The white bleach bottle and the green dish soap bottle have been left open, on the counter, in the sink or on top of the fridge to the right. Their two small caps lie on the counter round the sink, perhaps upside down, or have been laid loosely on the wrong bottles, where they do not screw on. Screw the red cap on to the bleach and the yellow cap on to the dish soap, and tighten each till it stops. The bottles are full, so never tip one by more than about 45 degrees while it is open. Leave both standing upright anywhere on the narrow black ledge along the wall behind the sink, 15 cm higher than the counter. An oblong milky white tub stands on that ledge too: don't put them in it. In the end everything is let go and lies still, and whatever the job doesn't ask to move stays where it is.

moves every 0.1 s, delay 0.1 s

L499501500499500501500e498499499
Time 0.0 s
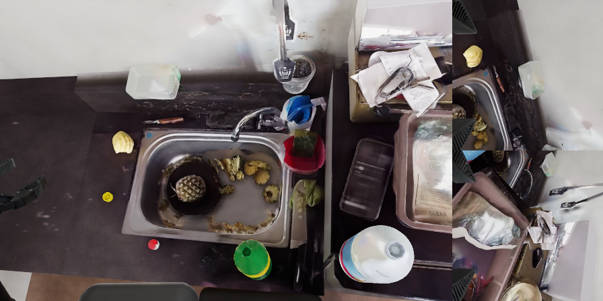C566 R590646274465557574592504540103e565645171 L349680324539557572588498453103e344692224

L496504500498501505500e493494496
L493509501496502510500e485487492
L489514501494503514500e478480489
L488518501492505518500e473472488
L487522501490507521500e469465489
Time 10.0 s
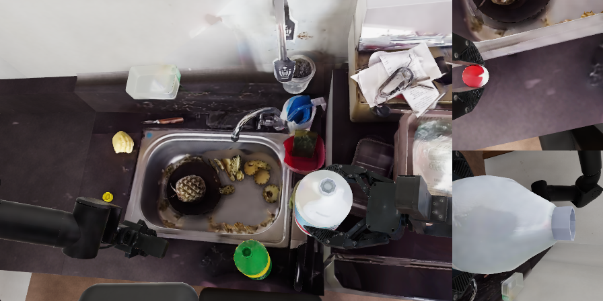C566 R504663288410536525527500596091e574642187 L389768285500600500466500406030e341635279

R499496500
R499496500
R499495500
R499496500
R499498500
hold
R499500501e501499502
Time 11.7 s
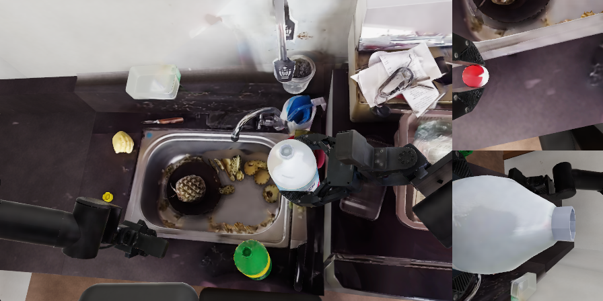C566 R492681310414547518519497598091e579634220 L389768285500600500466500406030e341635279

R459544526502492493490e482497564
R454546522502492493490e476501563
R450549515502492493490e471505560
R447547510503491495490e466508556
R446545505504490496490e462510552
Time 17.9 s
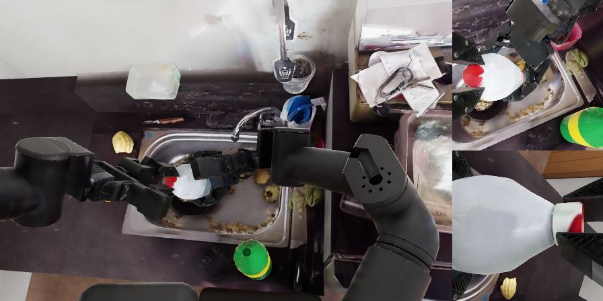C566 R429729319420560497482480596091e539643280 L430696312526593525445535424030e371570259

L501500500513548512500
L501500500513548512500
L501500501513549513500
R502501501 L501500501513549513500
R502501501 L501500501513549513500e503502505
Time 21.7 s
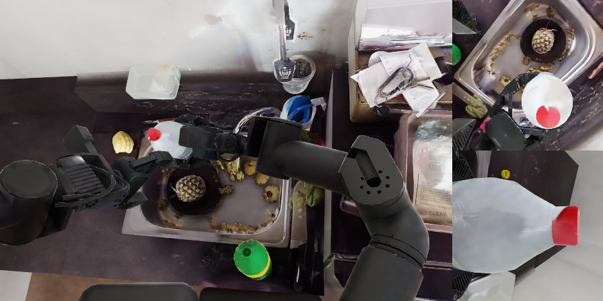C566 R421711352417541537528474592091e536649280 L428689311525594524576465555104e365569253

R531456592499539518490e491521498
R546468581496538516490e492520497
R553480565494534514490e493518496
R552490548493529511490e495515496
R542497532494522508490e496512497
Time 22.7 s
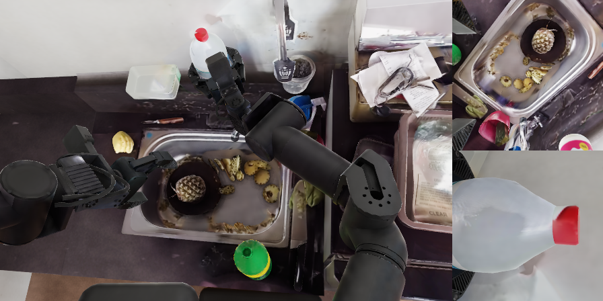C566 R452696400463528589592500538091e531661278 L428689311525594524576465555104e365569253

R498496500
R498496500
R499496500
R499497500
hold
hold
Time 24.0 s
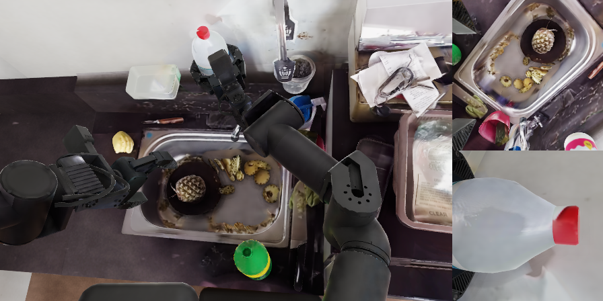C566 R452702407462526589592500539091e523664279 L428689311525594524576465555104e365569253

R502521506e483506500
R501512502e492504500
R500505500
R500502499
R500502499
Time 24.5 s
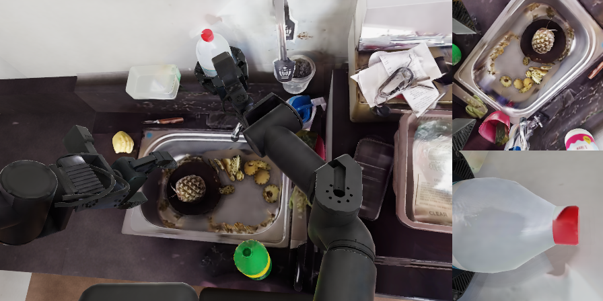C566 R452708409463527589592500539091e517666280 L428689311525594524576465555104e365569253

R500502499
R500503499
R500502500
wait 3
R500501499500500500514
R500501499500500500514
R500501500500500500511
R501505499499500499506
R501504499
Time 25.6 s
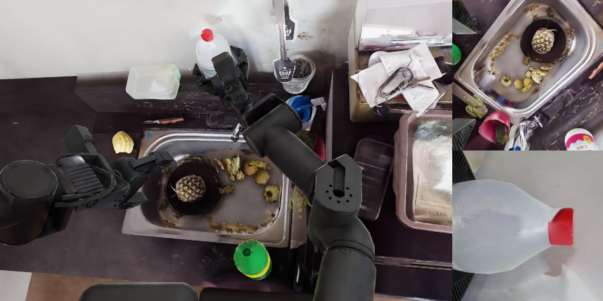C566 R452707409462526589592500539103e517666280 L428689311525594524576465555104e365569253

R501503499
hold
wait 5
R501499499e503500500
R503496495e511500498
R505491490e520499496
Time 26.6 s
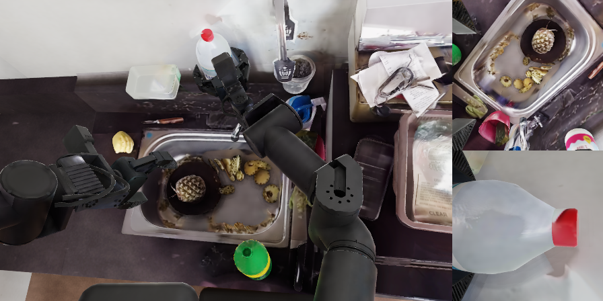C566 R452708409463527589592500539104e518666279 L428689311525594524576465555104e365569253

R507487484e528497494
R508486479e532496492
R508486476e533496491
R506486476e530495490
R505487479e524496492
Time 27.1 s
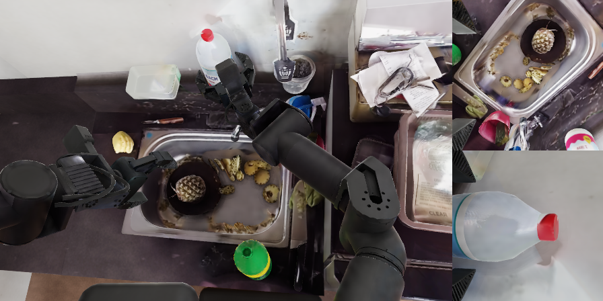C566 R456702399463527589592499538104e531665276 L428689311525594524576465555104e365569253

R503491486e515497494
R501496494e506499498
R500498499
hold
hold
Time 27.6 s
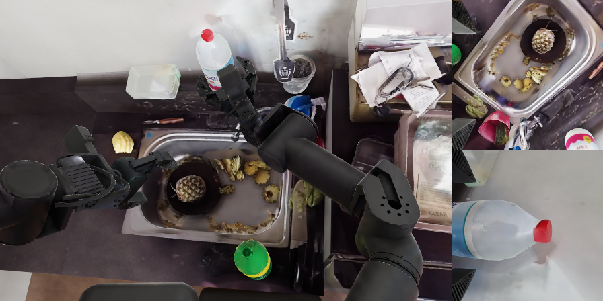C566 R457699394463527589592499539104e537664274 L428689311525594524576465555104e366569254

hold
L499502503e500501503
L495507510499497501500e502504510
L488516521499492501500e503509520
L481527529499489502500e505514530
L473538533498486504500e507521538
L465548535498484506500e508528543
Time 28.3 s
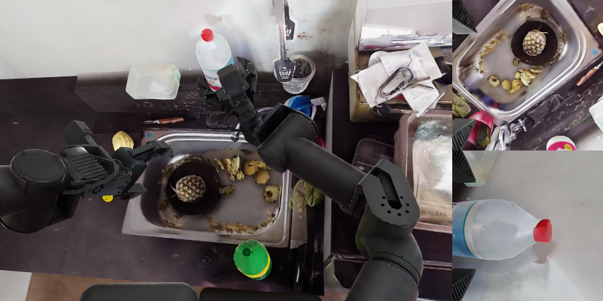C566 R457699394463527589592499539104e537664274 L422696321520594527570467564104e367574262

L457558534498483507500e509535546
L448567528497483510500e509542547
L439573521497483512500e510549546
L435577511497483514500e510555543
L430577501497485516500e509559538
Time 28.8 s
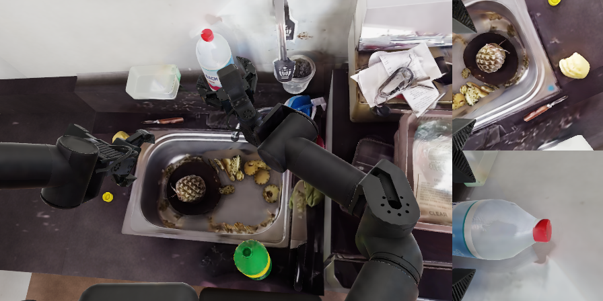C566 R457699394463527589592500539104e537664274 L397725338496595530551477583104e371592282

L430574491496487517500e509562532
L430568482496489518500e508562525
L435560477497492517500e507560518
L441552472497493516500e506556512
L449542472497495515500e506550508
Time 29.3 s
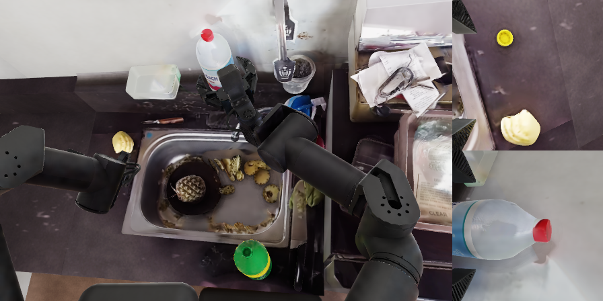C566 R457699394463527589592500539104e537664274 L362756335462589523537492592104e375620295

L460533475498497512500e505542504
L471523480498498509500e504532501
L483514487498499506500e502519500
L494506495e502509500
L499502499
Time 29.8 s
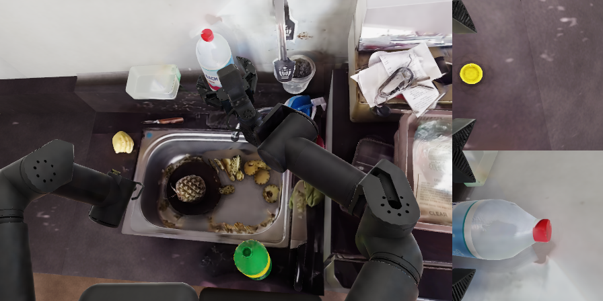C566 R457699394463527589592500539104e537664274 L345767326446582519533500594104e376636297

hold
hold
hold
L500502500500500500460
L499505499501500500460
L499506498501500500460
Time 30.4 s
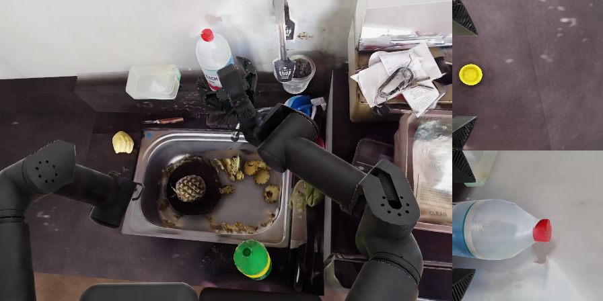C566 R457699394463527589592500539104e537664274 L345768326446582519534500594091e377637297

L499506497500500500462
L499505499500500500460
L499504500500500500460e492505498
L500502500500500500465e492504498
L500501497500499499479
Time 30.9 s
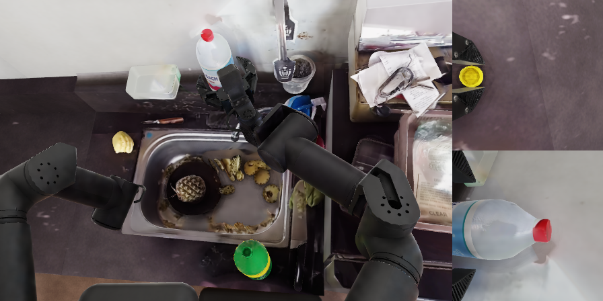C566 R457699394463527589592500539104e537664274 L345770327446582520534499594030e376640297

L500501497500500500482
L499501498499500500482
L500495498499500500482
L500489498
L500485500
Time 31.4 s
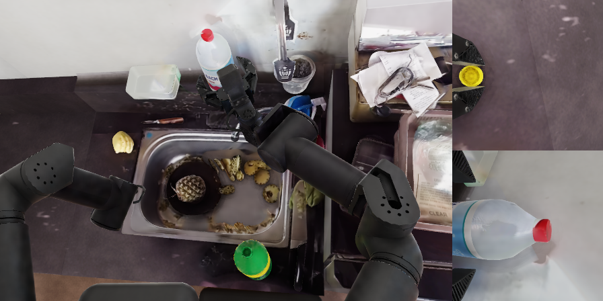C566 R457699394463527589592500539104e537664274 L345769325446582519534500594029e375639297

L499487503
L499492503
L499497502
L498498501
L498499501
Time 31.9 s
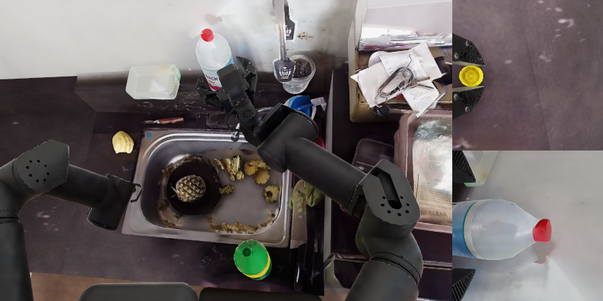C566 R457699394463527589592500539104e537664274 L345766326446582520534500594029e374635297

L499499501
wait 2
L503499498500497498490e498497499
L513498492498491493490e494490498
L531496485495484486490e489482497
L554490484494478479490e485474494
L580479488493475472490e481468491
L606462497492475464490e478464487
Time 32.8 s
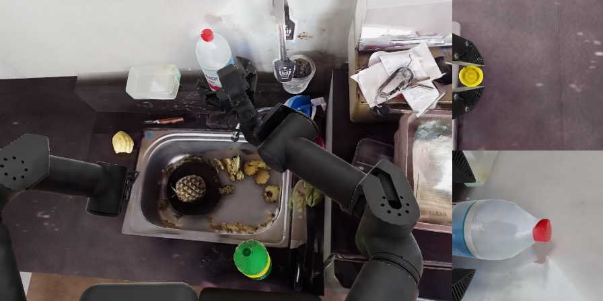C566 R457699394463527589592500539104e537664274 L361764316464593498508505600029e369628295

L627438509492477458490e475461483
L638409520494482453490e474462479
L583436519499492472490e484476486
L577419519500495471490e484478484
L603378513497495458490e479475478
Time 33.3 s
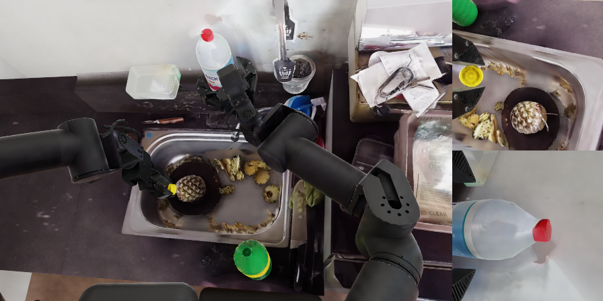C566 R457699394463527589592500539104e537664274 L417732317532593480486525596029e358612287

L569408518502498471490e486481484
L553404512503500474490e487484484
L561374501501503465490e484483480
L556357502506505464490e483482477
L531390496506504474490e487487481
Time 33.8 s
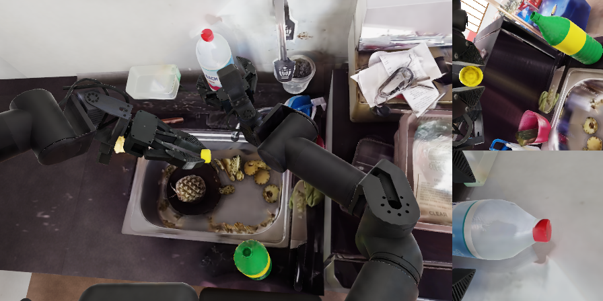C566 R457699394463527589592500539104e537664274 L455674320580556478504531595029e351603279

L515434495504503485490e492493488
L504474498502501494490e497497495
L501494500
hold
hold
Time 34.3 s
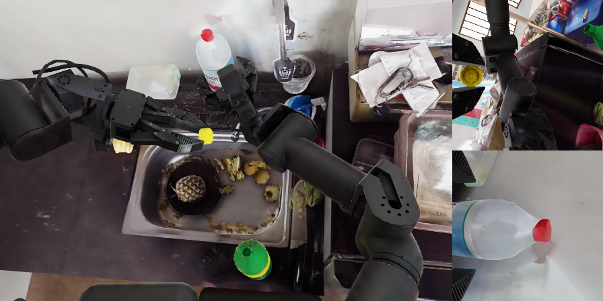C566 R457699394463527589592500539104e537663274 L461651318589540477513526596029e347600274

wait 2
R500494501502499499500e501497501
R500478503509497495500e504489503
R499458504518493489500e509479505
R497443500525488485500e513469505
R496436492528485482500e517461504
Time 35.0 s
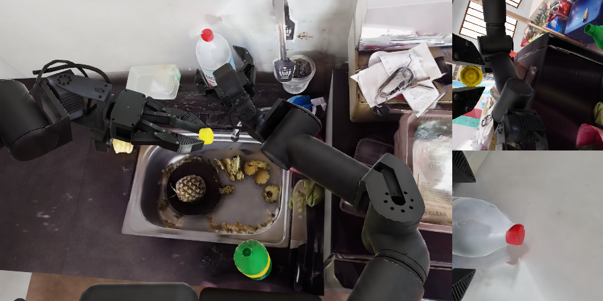C566 R457687395458514590588483544104e540658275 L461651318589540477513526596029e347600274

R496439482529483479500e519456501
R495448471528481477500e519455498
R498463463525480477500e519456494
R503478460520481479500e518461491
R507491463515484481500e516467490
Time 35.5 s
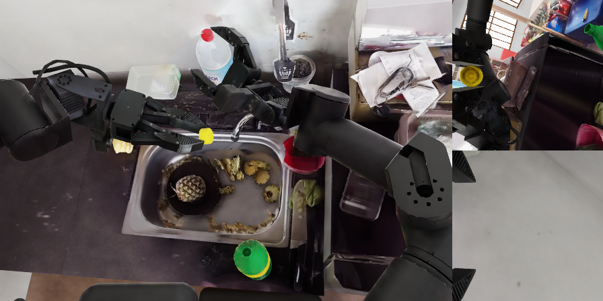C566 R453661381431495572555432548104e549638274 L461651318589540477513526596029e347600274

R509499470510489485500e512474490
R507501481505493490500e507484493
R503502492502497496500e503493497
hold
R500503500
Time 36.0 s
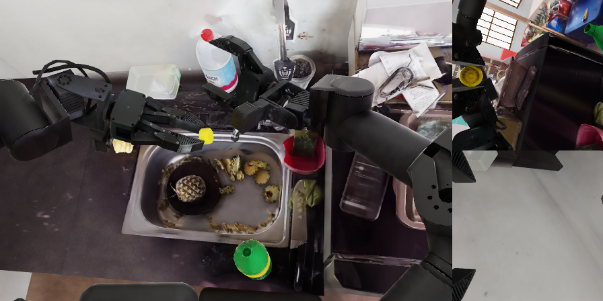C566 R456659370420500560534418545104e553628271 L461651318589540477513526596029e347600274

hold
hold
R498497494502498498500e501496499
R495485477507491496500e503486496
R493473454511483494500e506473491
R499471438514479490500e508464486
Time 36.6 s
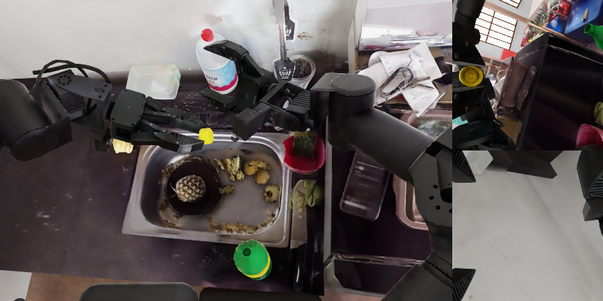C566 R454656363415500552526413543104e554624269 L461651318589540477513526596029e347600274

R506476426514476488500e510460480
R515483421511476487500e510461477
R523492426508479487500e509465476
R524496441505484490500e507473478
R517497465502491494500e504484486
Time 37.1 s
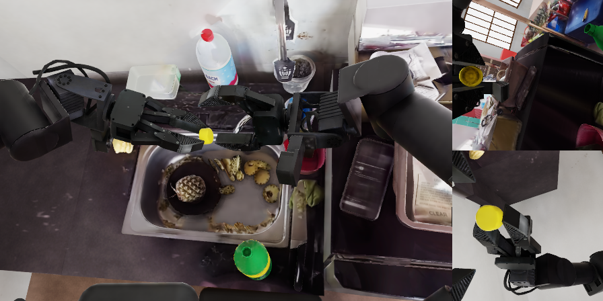C566 R459649325402513514491405529104e558608260 L461651318589540477513526596029e347600274

R507498487501497497500e502494494
R502499497
hold
hold
hold
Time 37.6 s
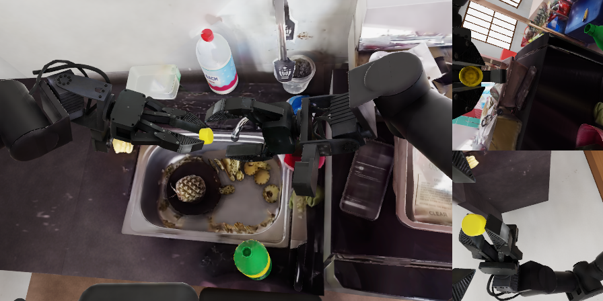C566 R462648319402517509486405527104e559604257 L461651318589540477513526596029e347600274

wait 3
R498501501500500500460
R497502501500500500460
R497502501500499500460
R497502501500499501464
R499501501500500501460
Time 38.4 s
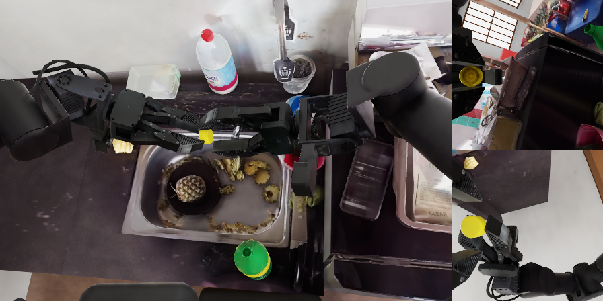C566 R461649319402518508485405527062e558604258 L461651318589540477513526596029e347600274

R500500501499500500460
R499499501499500500466
R500500501500500500481
R500500500500500500482
R500500500500500500482
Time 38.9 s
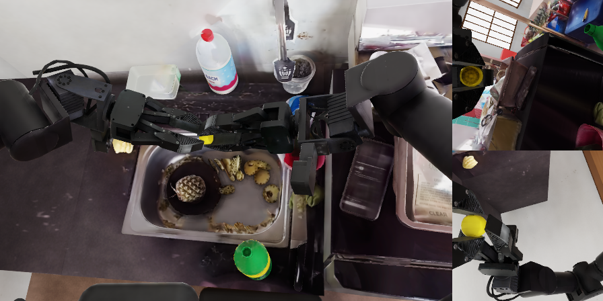C566 R461649319402517508486405527029e558605258 L461651318589540477513526596029e347600274

R500500500500500500482
hold
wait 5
L500500500500500500540
L500500500500500500540
L500500500500500500540
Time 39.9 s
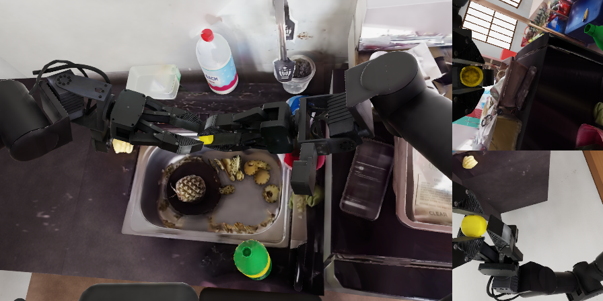C566 R461649319402517508486405527029e558605258 L461651318589540477513526596043e347600274

L500500500500500500540
L500500500500500500538
L500500500500500500528
L500500500500500500515
L500500500500500500505
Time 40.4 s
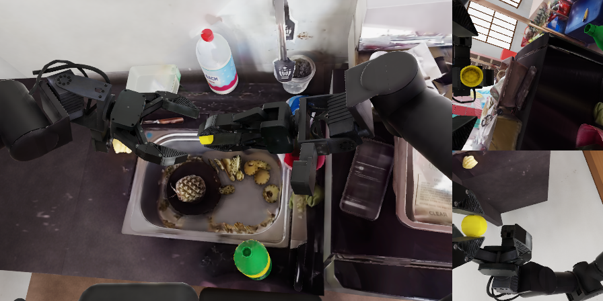C566 R461649319402517508486405527029e558605258 L461651318589540477513526596101e347600274

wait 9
L500501500499500500500e501500501
L501505501496498500500e501502503
L502511503491495499500e501506505
L503518504487493499500e502510508
L503525504483492499500e502513510
